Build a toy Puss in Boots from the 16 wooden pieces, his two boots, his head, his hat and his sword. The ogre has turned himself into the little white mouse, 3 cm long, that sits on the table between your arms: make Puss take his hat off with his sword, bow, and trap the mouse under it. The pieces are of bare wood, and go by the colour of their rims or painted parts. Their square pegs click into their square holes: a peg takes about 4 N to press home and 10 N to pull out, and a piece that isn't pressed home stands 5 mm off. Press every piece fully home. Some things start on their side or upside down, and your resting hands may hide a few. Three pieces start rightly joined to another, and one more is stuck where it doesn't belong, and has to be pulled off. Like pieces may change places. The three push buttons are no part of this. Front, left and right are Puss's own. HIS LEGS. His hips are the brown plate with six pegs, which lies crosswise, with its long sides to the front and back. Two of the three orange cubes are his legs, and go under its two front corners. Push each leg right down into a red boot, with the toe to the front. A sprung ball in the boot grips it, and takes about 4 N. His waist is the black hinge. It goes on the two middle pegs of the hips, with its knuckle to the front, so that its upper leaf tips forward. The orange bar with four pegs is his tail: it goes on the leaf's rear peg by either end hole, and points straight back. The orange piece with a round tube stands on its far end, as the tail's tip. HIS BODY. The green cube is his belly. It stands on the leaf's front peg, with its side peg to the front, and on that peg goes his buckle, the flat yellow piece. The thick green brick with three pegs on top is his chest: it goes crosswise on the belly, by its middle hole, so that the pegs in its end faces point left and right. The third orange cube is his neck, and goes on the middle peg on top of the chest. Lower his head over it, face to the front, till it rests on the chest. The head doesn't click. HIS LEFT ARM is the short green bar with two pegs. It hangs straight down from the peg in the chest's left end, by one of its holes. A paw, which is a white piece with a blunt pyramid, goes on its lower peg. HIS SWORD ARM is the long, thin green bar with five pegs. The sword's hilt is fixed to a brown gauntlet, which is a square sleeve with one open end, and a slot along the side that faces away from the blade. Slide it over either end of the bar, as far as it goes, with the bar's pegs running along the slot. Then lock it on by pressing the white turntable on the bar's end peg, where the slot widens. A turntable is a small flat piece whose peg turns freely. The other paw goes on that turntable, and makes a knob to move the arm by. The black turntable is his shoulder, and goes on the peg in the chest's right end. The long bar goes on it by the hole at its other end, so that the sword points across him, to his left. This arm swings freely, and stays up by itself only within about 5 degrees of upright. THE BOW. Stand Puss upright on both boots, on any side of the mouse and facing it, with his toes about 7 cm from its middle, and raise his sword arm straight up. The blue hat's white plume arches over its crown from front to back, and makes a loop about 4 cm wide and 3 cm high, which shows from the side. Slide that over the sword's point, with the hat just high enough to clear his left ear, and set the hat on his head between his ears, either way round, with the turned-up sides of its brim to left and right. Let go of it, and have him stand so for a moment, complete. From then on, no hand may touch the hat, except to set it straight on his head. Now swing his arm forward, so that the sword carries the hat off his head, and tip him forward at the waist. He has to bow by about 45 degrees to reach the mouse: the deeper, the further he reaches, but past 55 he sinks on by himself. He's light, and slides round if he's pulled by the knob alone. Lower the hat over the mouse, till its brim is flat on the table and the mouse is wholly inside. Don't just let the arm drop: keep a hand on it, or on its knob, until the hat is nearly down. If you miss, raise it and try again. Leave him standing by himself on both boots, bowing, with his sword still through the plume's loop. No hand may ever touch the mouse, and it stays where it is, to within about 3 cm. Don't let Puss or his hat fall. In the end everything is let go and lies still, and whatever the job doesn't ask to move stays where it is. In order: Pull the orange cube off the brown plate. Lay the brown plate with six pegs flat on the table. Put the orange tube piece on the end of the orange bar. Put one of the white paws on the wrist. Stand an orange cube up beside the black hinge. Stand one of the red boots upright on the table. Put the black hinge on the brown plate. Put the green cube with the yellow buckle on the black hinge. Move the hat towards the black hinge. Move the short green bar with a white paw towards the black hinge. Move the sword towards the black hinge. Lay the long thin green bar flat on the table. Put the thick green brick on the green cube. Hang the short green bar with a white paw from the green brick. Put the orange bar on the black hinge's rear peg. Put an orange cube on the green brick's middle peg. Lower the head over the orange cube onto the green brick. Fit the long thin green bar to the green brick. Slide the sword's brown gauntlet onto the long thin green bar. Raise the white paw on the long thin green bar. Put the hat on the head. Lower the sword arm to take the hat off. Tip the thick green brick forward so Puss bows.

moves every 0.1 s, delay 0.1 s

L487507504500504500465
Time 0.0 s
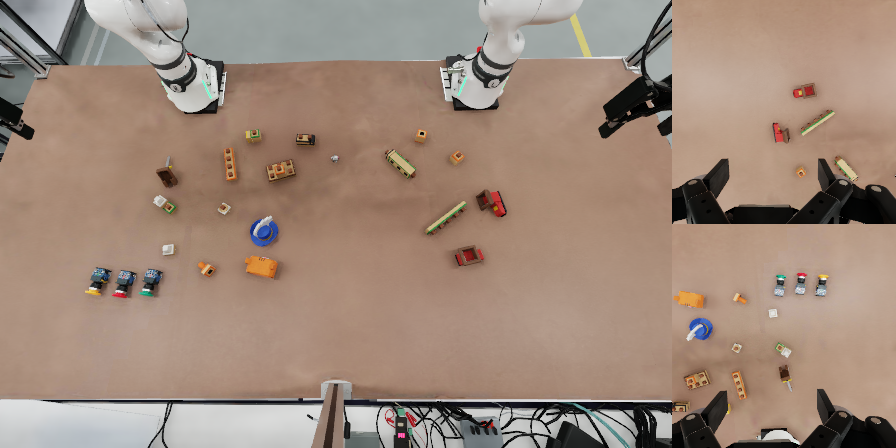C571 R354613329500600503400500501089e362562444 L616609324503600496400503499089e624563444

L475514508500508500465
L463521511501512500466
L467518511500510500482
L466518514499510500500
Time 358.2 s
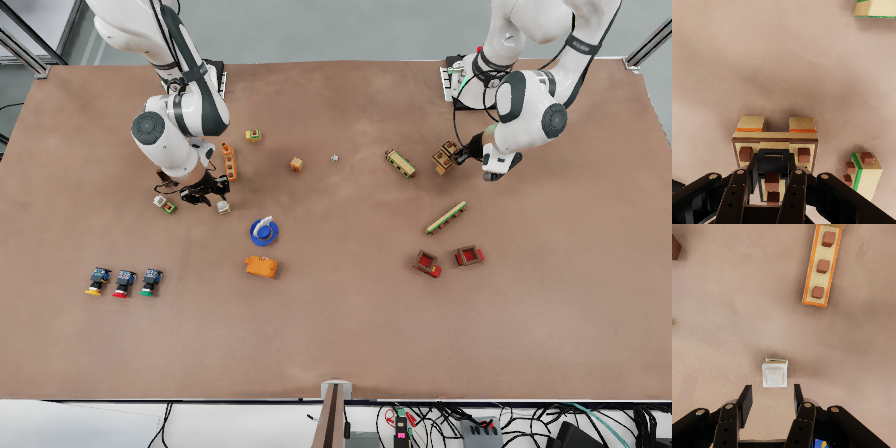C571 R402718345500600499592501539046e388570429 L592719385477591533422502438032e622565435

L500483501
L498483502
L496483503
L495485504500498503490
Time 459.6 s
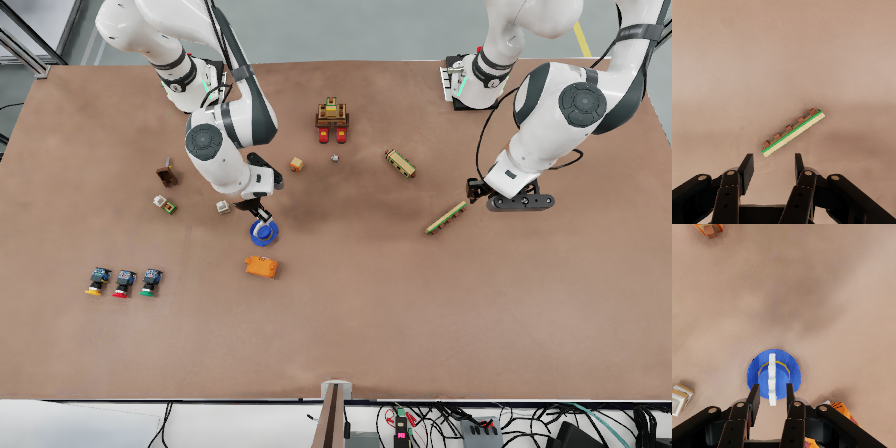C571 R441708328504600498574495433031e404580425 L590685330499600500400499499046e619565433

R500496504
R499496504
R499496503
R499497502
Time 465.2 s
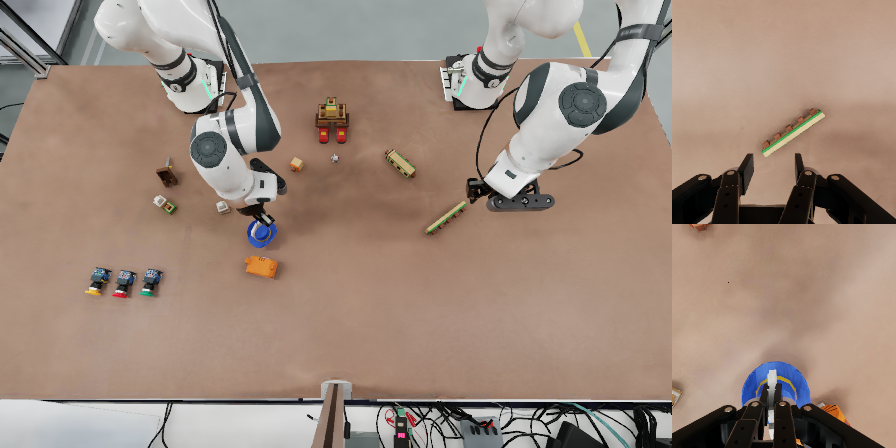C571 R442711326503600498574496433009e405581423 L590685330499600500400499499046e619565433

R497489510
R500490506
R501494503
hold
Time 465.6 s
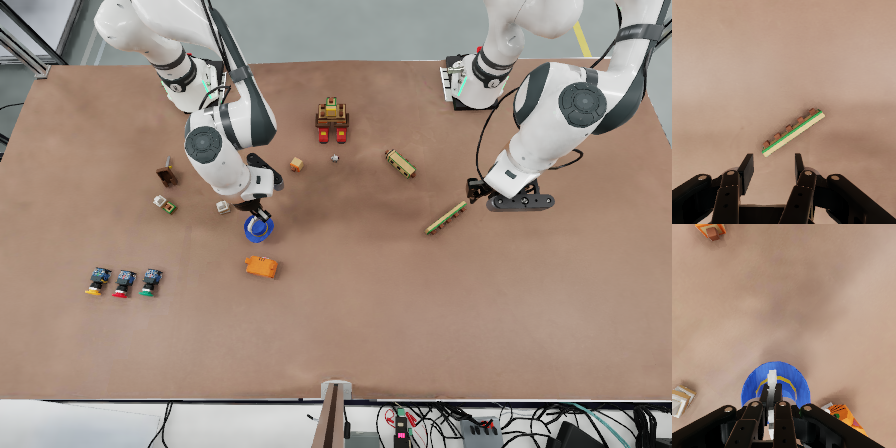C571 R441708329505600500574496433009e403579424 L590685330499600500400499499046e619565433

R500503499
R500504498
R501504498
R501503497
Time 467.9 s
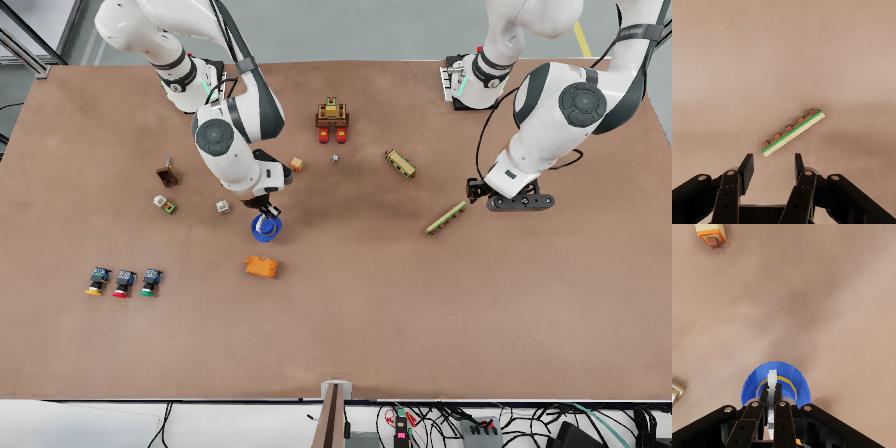C571 R452703328504600498583495444009e405580425 L590685330499600500400499499046e619565433

R547504501502481503492
R545509499502482503492
R545511498502482503492
R545512498502482503492
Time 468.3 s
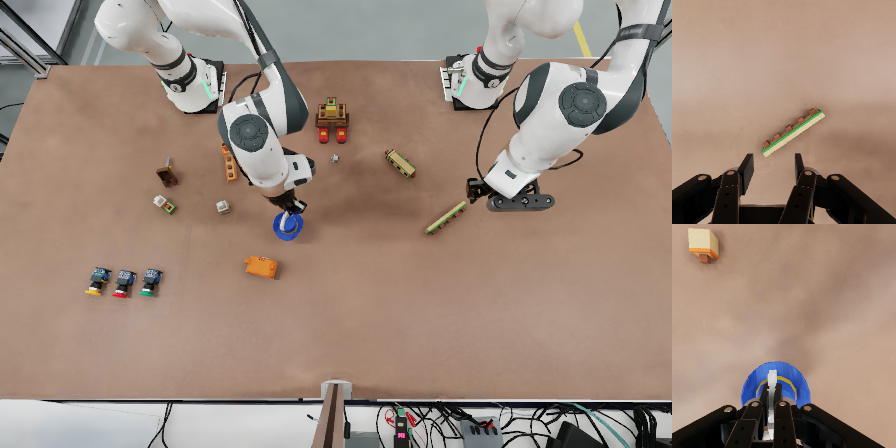C571 R467704329503600499591497458009e410585424 L590685330499600500400499499046e619565433

R546512497502482503492e518528481
R545512497503483502492e516529479
R545513496503483502492
R543513495503482501492
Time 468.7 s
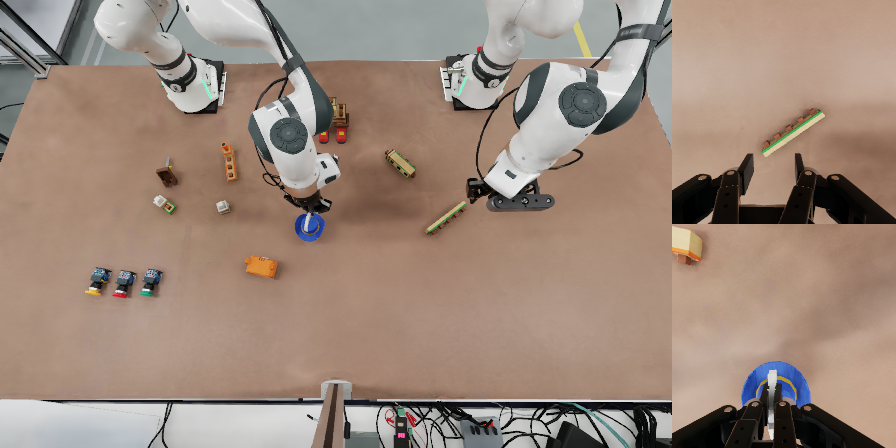C571 R481707330501600499596499473009e416593421 L590685330499600500400499499046e619565433

R543514495503482501492
R540518495503482501492
R535520495503482502492
R528519495503484502492
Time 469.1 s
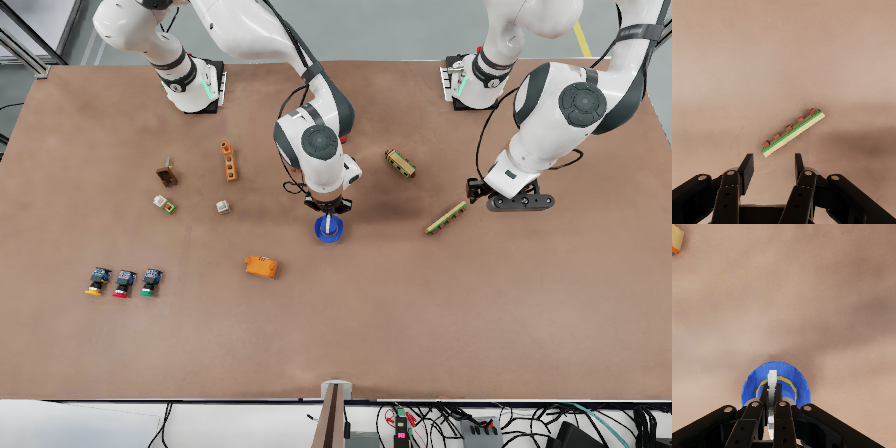C571 R494712330500600500599500488009e421602417 L590685330499600500400499499046e619565433

R522517494502486501492
R515511495502489501492
R507509496502493500492
R502507497503495500492
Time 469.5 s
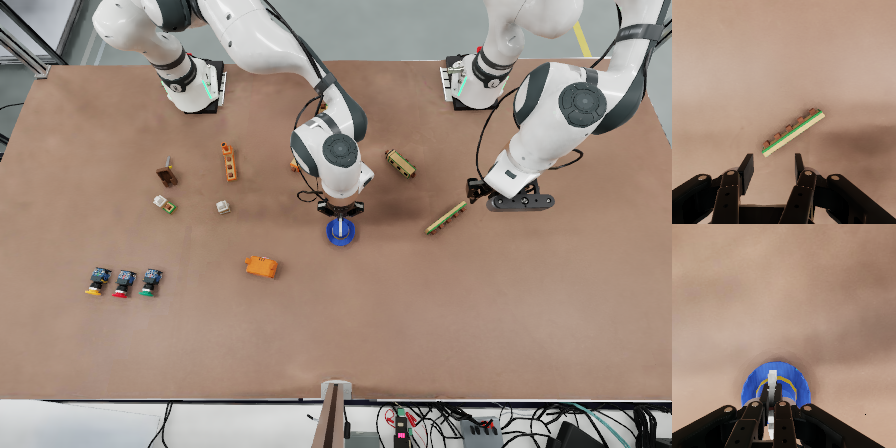C571 R500718330499600499600501498009e424609415 L590685330499600500400499499046e619565433

R499507498503496500492
R499505499503497500492
R499505499503497500492
R500505500503497499492
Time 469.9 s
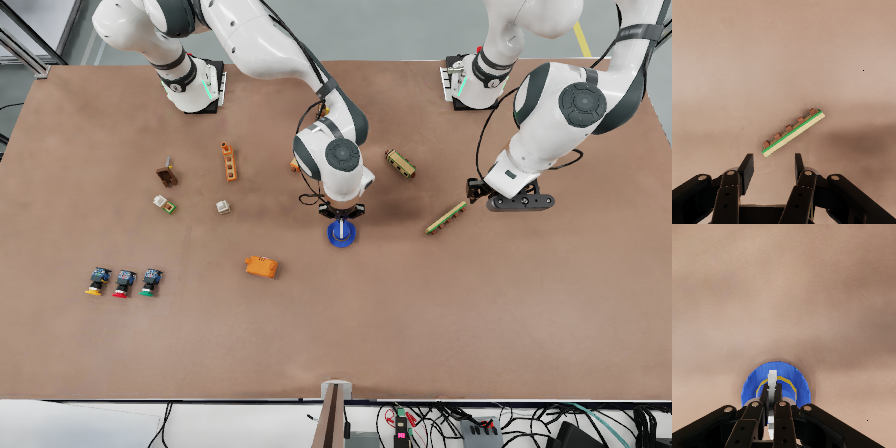C571 R500720329498600500600502499009e425611414 L590685330499600500400499499046e619565433

R500505500503497499492
R500504499503497499492
R501504499502497499492
R501506499502497499492
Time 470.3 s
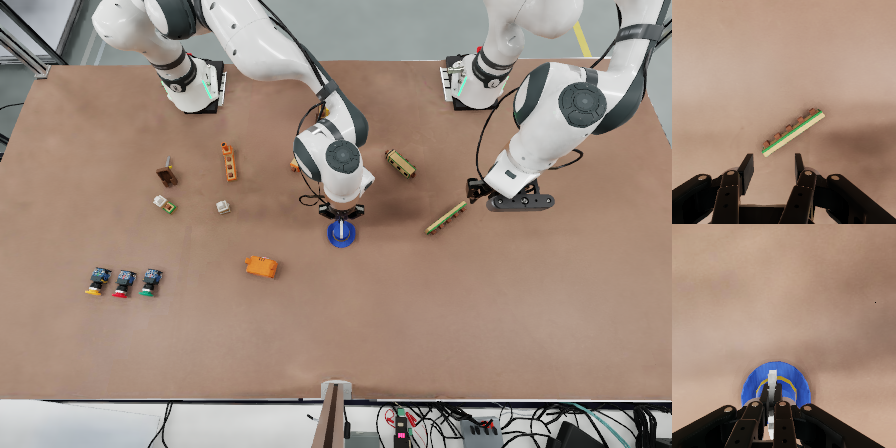C571 R500721329498600500600502499009e425612413 L590685330500600500400500499046e619565433

R500506499502497499492
R500505499502497499492
R500505499502497499492
R500505499502498499492
R500505499502498499492
R500505500502498499492
R500505500
R500505501
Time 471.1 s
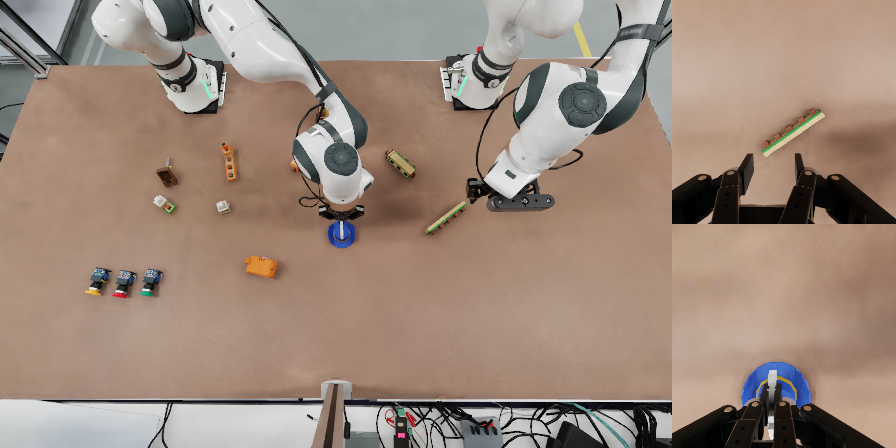C571 R500721329500600501600500501009e425612413 L590685330500600500400500499046e619565433

R500505501
R500505501
R500505501
R500505501
R499505501
R499502501
R499498501
R499499501
hold
R499499502501500501514
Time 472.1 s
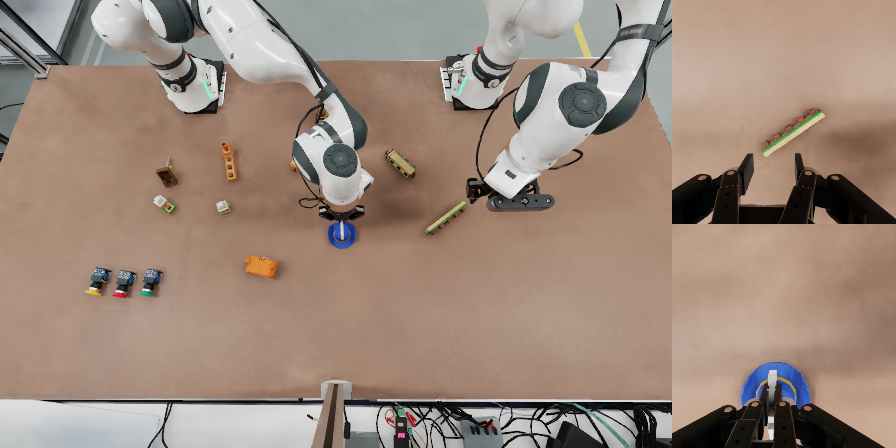C571 R500721329500600502600500501009e424613412 L590685330500600500400500499046e619565433

R499499502501500501514
R499499502501500501514
R500498501
R500495500
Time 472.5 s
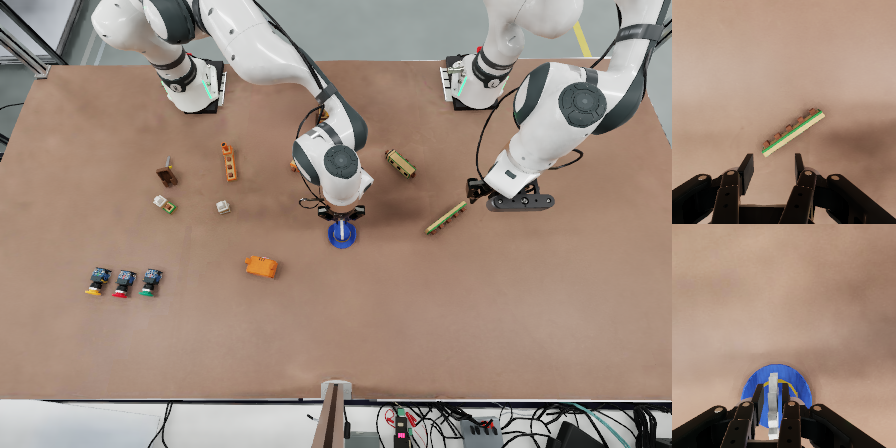C571 R500723329499600502600501502022e425613412 L590685330500600500400500499046e619565433

R500493500
R500494500
R499496500
R498497501
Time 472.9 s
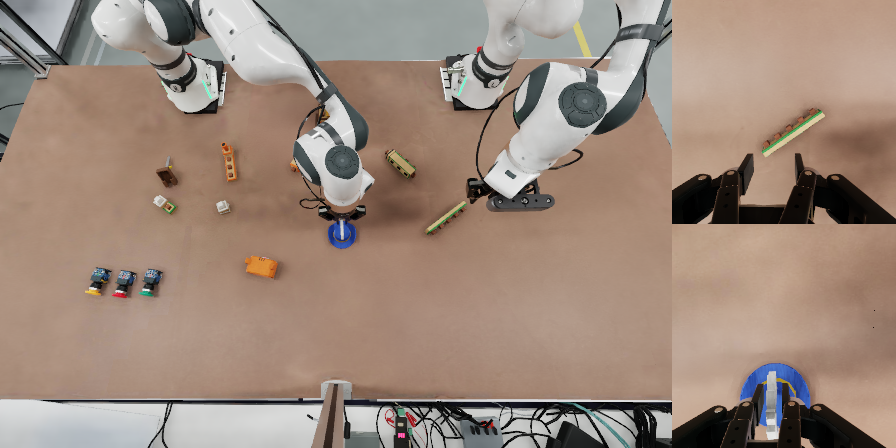C571 R500721329499600502600501502022e425613412 L590685330500600500400500499046e619565433

R498498501
R498498501
R498492501
R498486501
R499468501
R499451500
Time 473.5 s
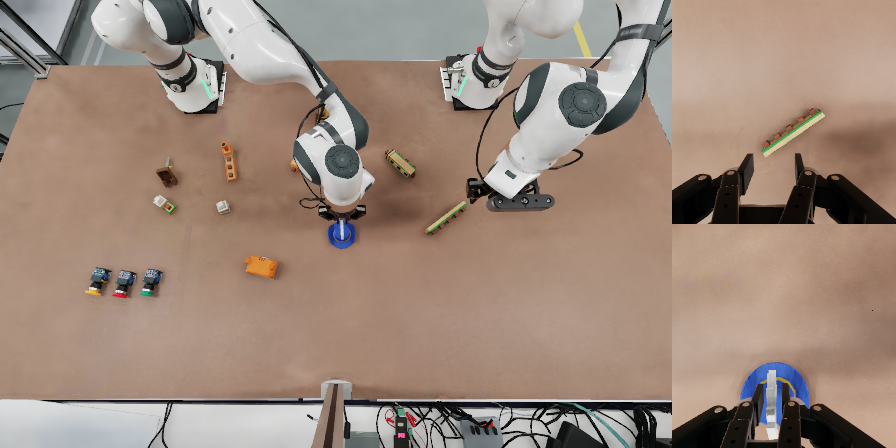C571 R500719329499600503600501502022e424612412 L590685330500600500400500499046e619565433

R490452501500509501531
R481459503500518502531
R467474506500523503530
R455487510500525504517
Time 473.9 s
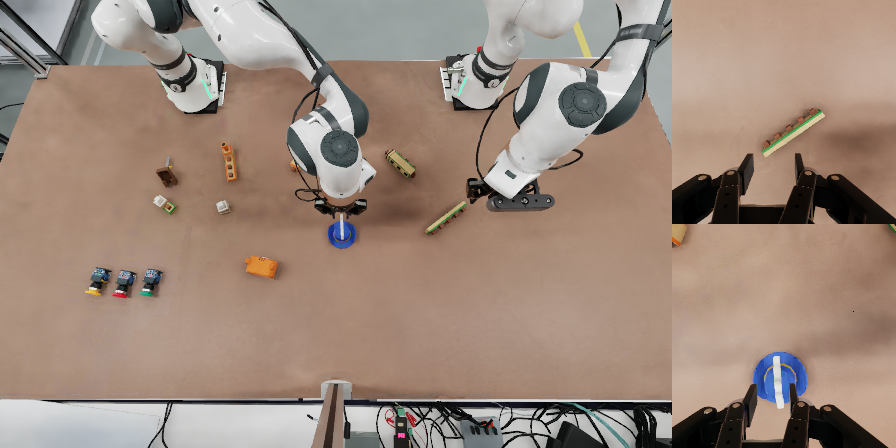C571 R497705327499600503599501490049e421606413 L590685330500600500400500499046e619565433

R460496512501520504505
R458499514500520503500
R457498514500520502500
R459498513499519502500e482467515
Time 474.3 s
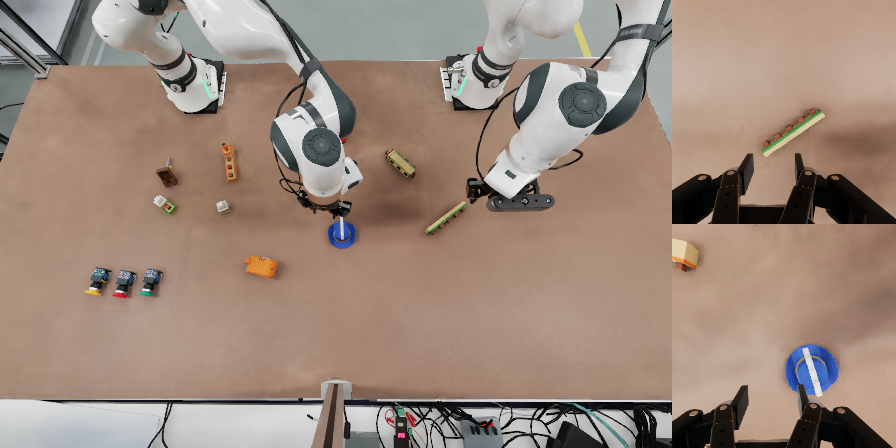C571 R485704329495600505595507470054e418599416 L590685330500600500400500499046e619565433

R456498513499519501500e479466515
R454498513498520501500
R453498513498520501500
R450498513498520501500
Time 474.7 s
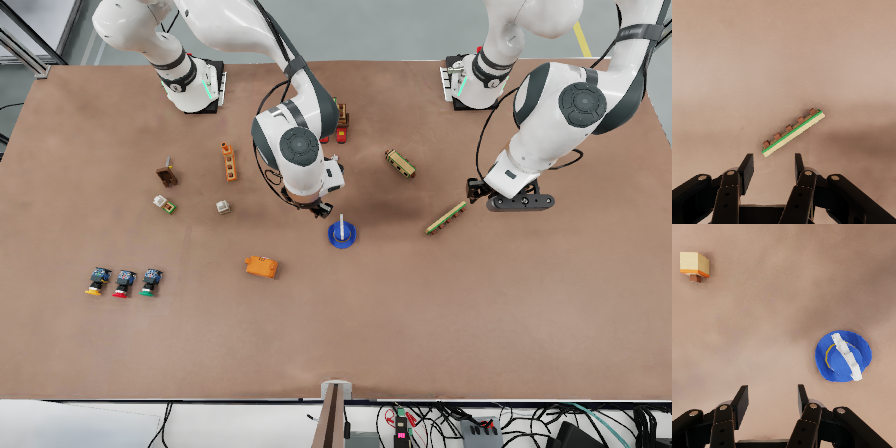C571 R472704330493600507588509453054e414592418 L590685330500600500400500499046e619565433

R449499513498519502500
R449499514498519502500
R450500514497519502500
R450500514497520502500
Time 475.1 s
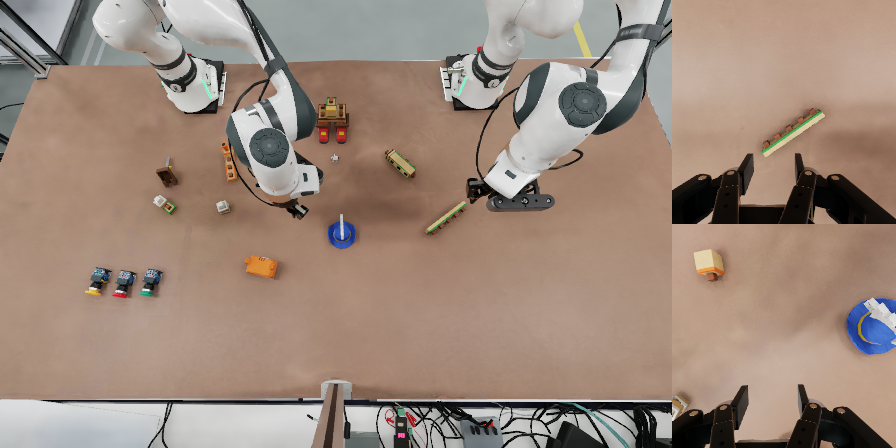C571 R457704332491599509577512438054e409586421 L590685330500600500400500499046e619565433

R450500514497520502500
R465499512497514501500
R465499512497514500500e477480510
R463500512497515500500e476480510
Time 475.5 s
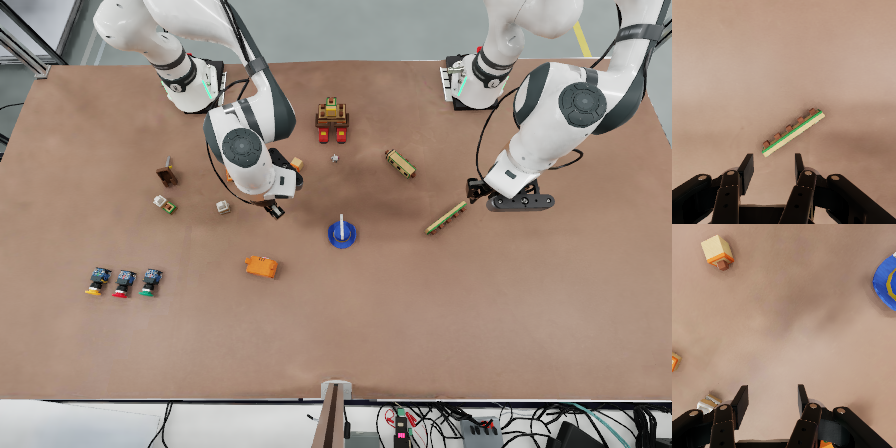C571 R444705334489599510566514426054e405581423 L590685330500600500400500499046e619565433

R456500512497517501500
R464499509497514500500
R463499509497514500500
R461500509497516500500
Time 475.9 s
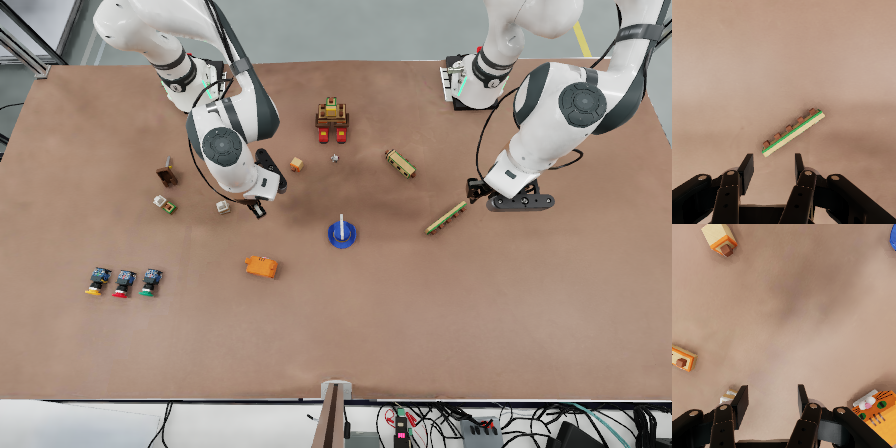C571 R433706336487599510554516418054e400578424 L590685330500600500400500499046e619565433

R456501510496518501500
R465500509496514500500
R464500510496514500500
R463500511497515500500
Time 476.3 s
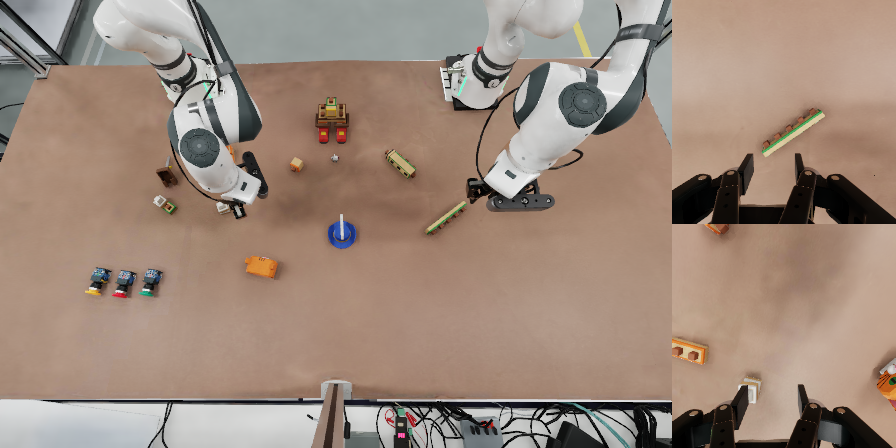C571 R421707337486598511541516410054e396576425 L590685330500600500400500499046e619565433

R458501511496517501500
R468500509496513500500
R467500510496514500500
R465501511496515500500
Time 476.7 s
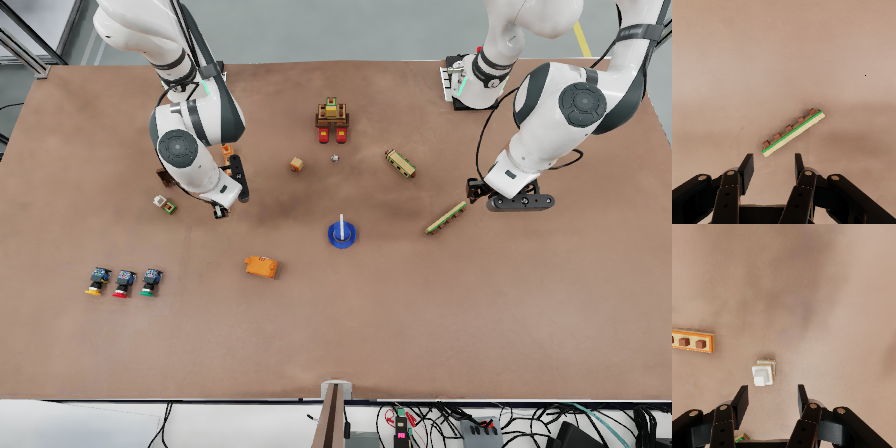C571 R409708339484598512528516405054e393574425 L590685330500600500400500499046e619565433

R460502511496517501500
R469501510496514500500
R469501510496514500500e475489506
R467501510496515500500e474489506
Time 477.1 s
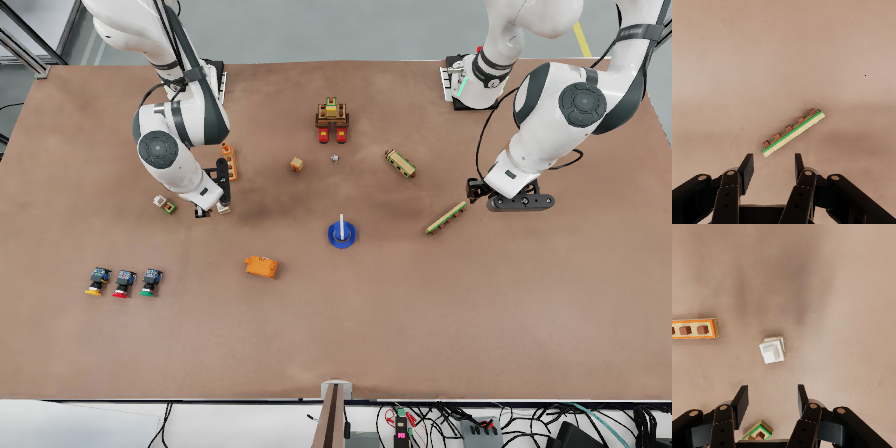C571 R397709340482598513513516402054e389572426 L590685330500600500400500499046e619565433

R461502510495518500500
R472501508496514499500
R470501508495514499500
R468502509495515500500
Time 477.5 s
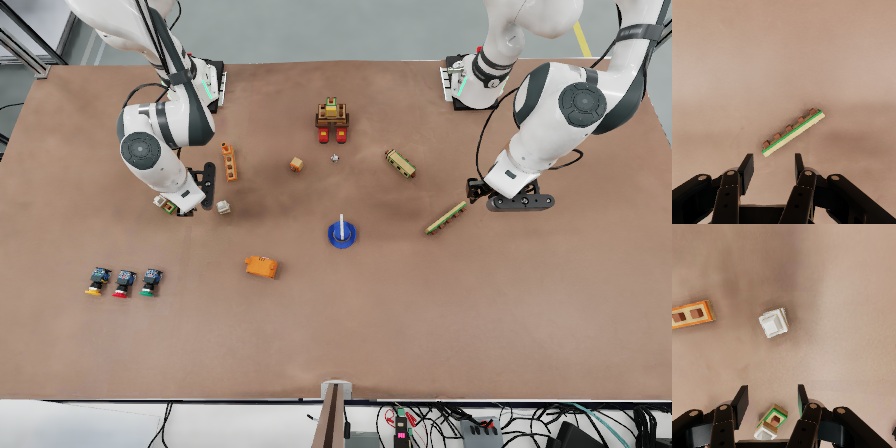C571 R386711342481597514499514401054e386571425 L590685330500600500400500499046e619565433

R463503509495517501500
R458505510495519501500
R456506509494520501500
R460505508494519501500
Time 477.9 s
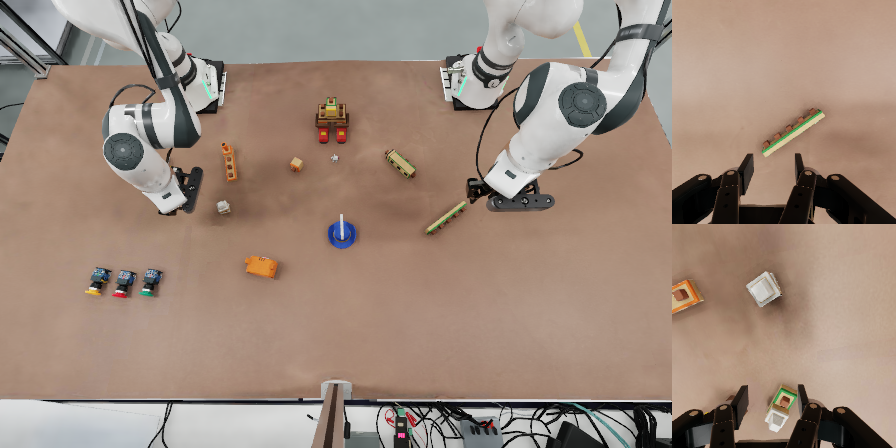C571 R373712344479597515481512402054e384570425 L590685330500600500400500499046e619565433

R464506508494519501500
R470506507494517501500
R475505506494515501500
R478505504495513501500
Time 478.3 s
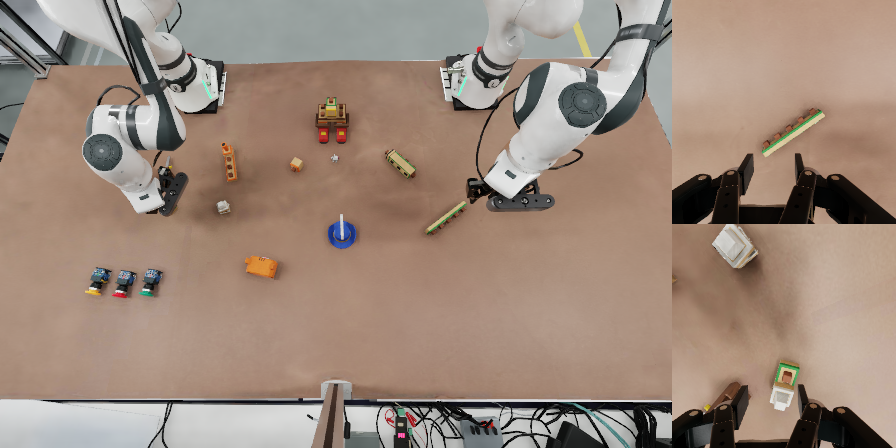C571 R362714346479596516465508407054e382570424 L590685330500600500400500499046e619565433

R485504503496510500500
R487505501495510501500e492498499
R489506500495510501500e494499498
R490507500495510501500
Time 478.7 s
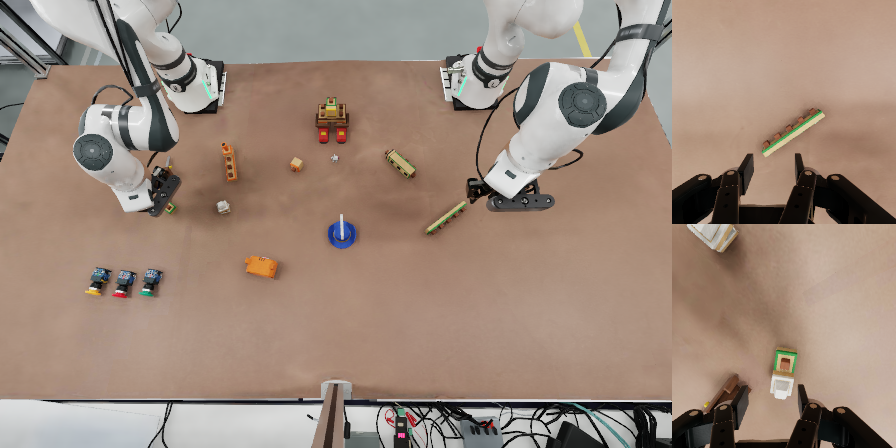C571 R358715347479596517456506410054e381570424 L590685330500600500400500499046e619565433

R491507501496509501500
R492507500496509502500
R492508500496509502500
R492509499496508502500
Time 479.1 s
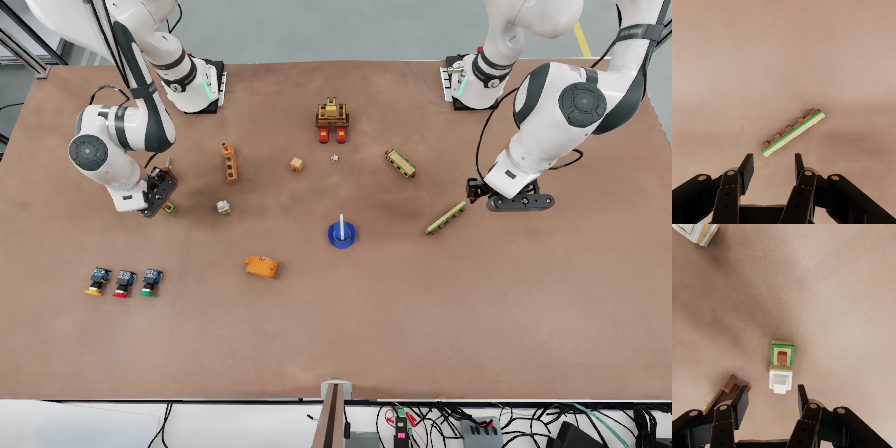C571 R355715348479596517449505414054e380570423 L590685330500600500400500499046e619565433

R494508499496506502500
R495507498496504501500
R497506498496503501500
R498505497497503500500
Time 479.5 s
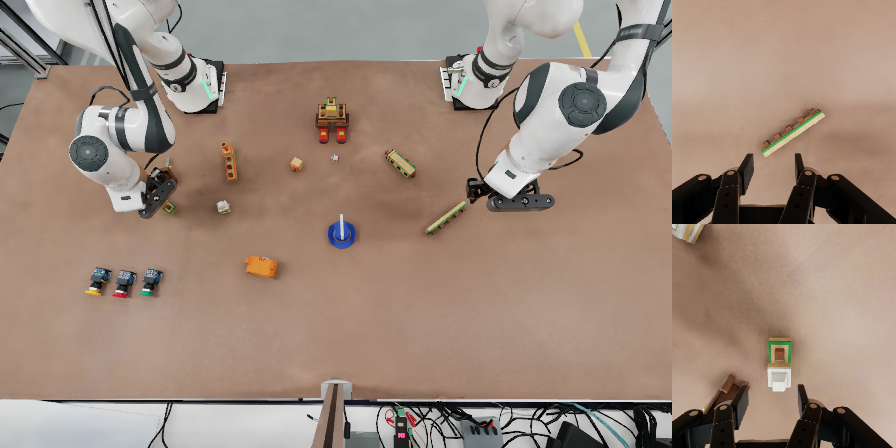C571 R354716348478596517446503416054e381570423 L590685330500600500400500499046e619565433

R499505498497502500500
R499505498497502500500
R499504498497502500500
R499503499
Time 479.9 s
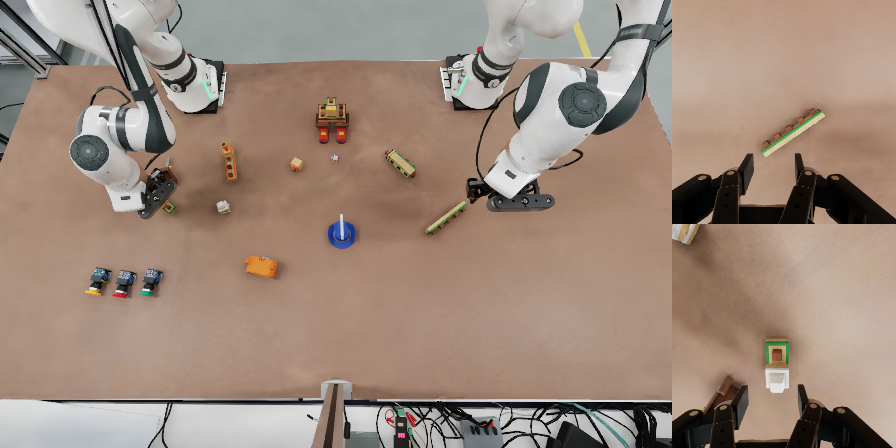C571 R354717348478596516445501416054e381571423 L590685330500600500400500499046e619565433

hold
hold
hold
hold
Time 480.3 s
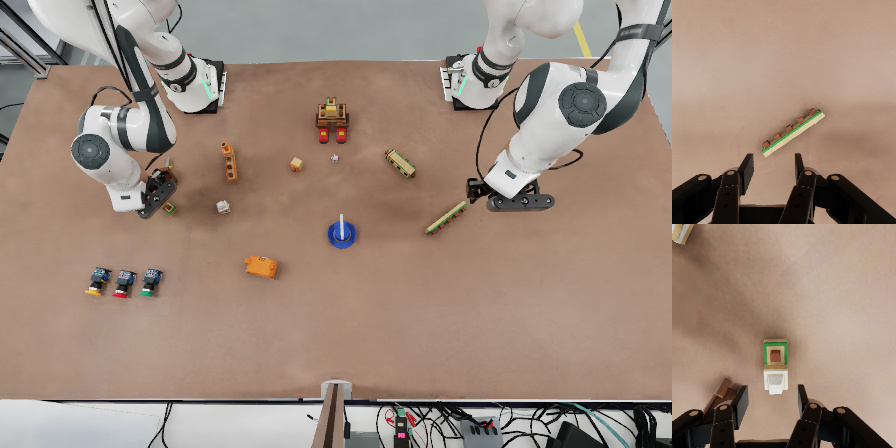C571 R354718348478596515444500417054e381571422 L590685330500600500400500499046e619565433

hold
hold
Re486497499
Re471495498
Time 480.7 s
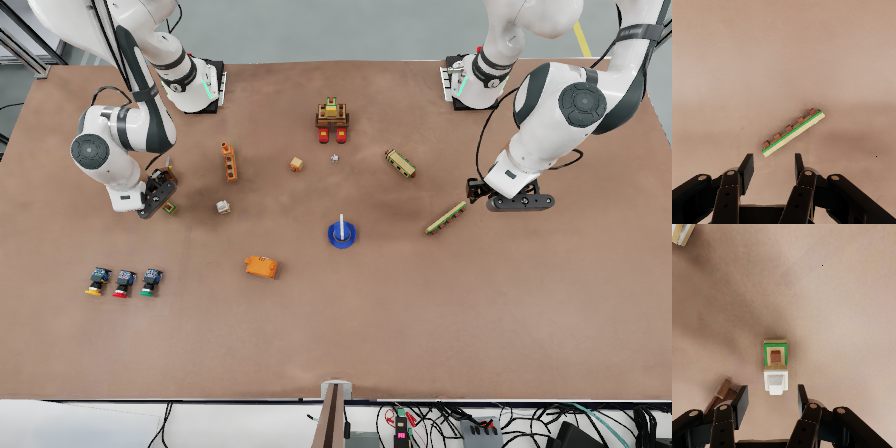C571 R354718348479597515444501417054e380571422 L590685330500600500400500499046e619565433

hold
R501494498
R502489497
R504490499
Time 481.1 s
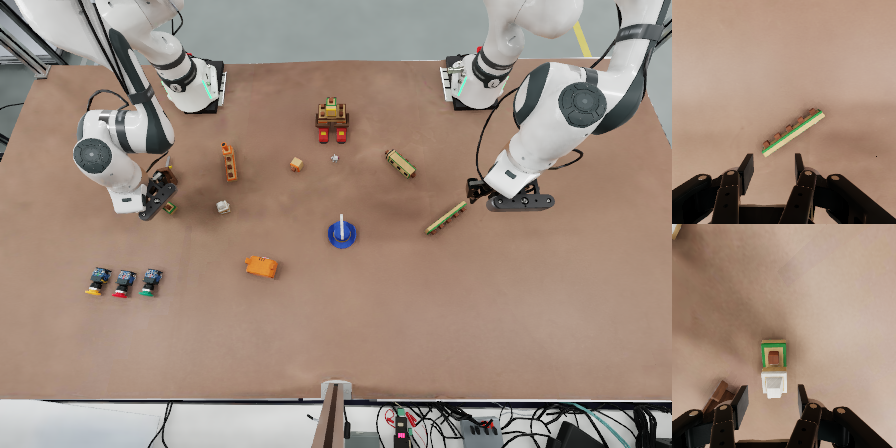C571 R352719347479597515444500417054e376570420 L590685330500600500400500499046e619565433

R505495503
R503500507
R500503508
R498504506
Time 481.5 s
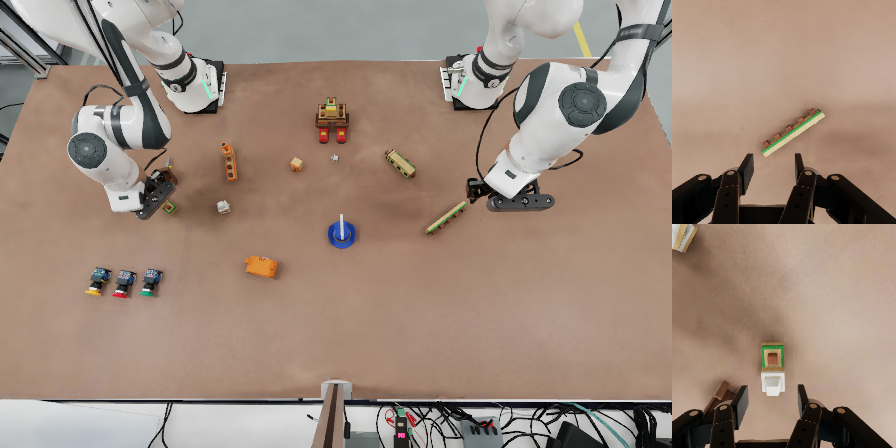C571 R354717347479597514445500417054e373569422 L590685330500600500400500499046e619565433

R498503504
R498502501
hold
hold
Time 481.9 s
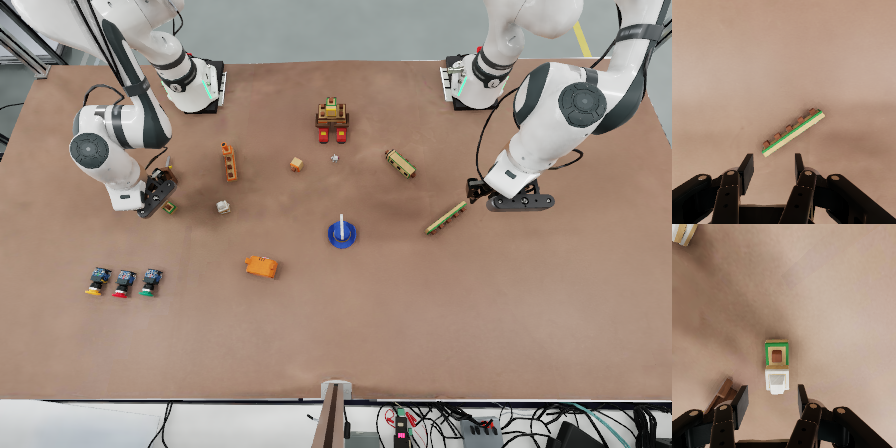C571 R354717348479597515444501417054e374570421 L590685330500600500400500499046e619565433

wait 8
R495515501
R491529503501500501500
R490535504
R490539503
R492538503
R494530501
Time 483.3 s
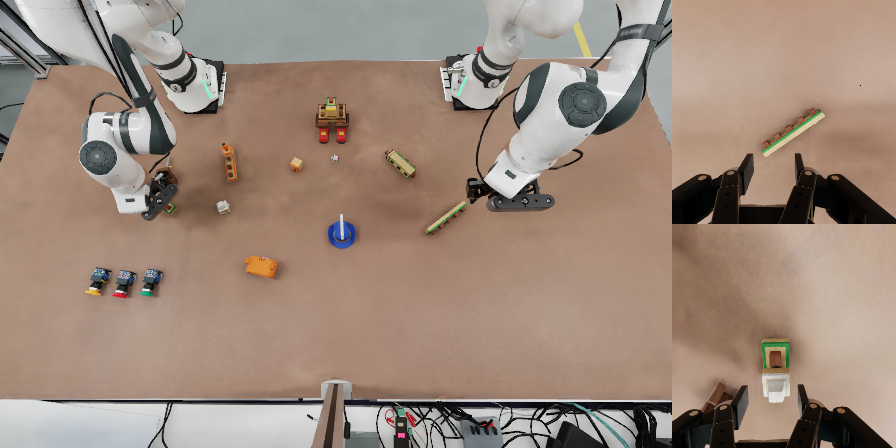C571 R351726350477596517444501417054e377573416 L590685330500600500400500499046e619565433

R496523500
R497515498
R499510497
R499507496
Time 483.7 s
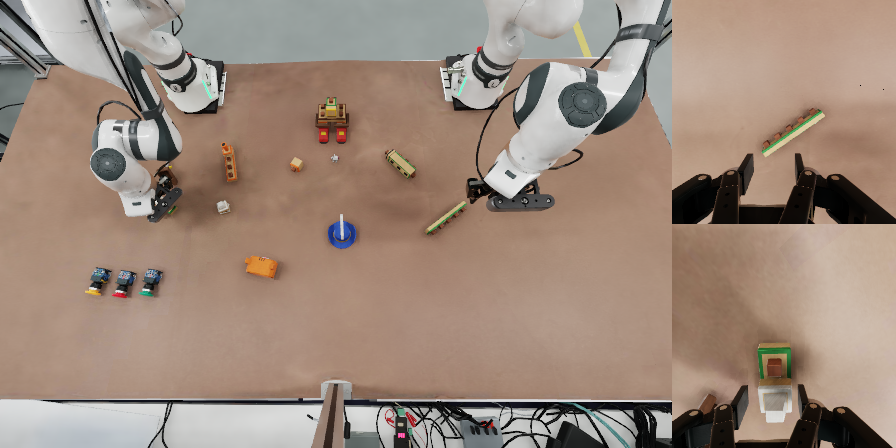C571 R350732351476596517444501417054e379576412 L590685330500600500400500499046e619565433

R500506496
R500505496
R500505496
R500505497499500499460
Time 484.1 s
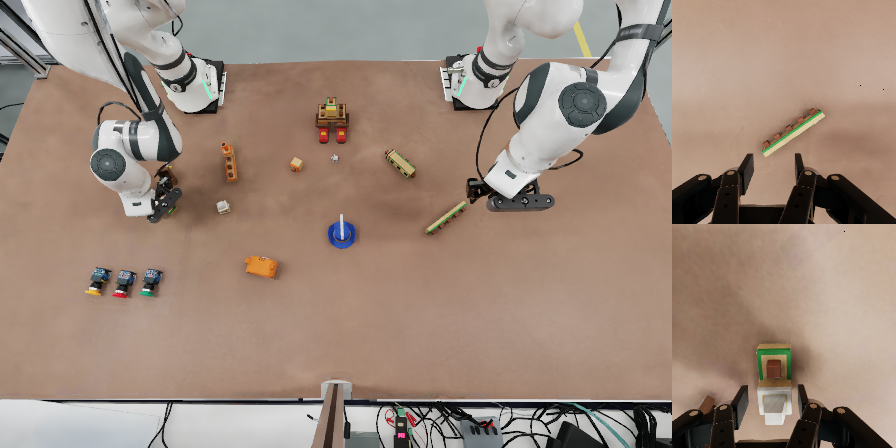C571 R350732351477596517444501417054e379576412 L590685330500600500400500499046e619565433

R500505497499500499460
R499504497499500499460
R499503498499499499464
R499502498499499500469
